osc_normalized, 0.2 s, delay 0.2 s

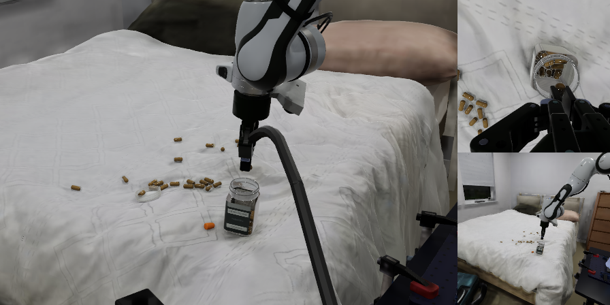R 571 -25 159, 11 -3 -99, -44 90 -7, 10. Camera -73 971 687, 52 -76 -39, -82 -57 0

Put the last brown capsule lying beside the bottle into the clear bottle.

[-0.001, -0.001, -0.002, 0.000, 0.000, 0.000, 1.00]
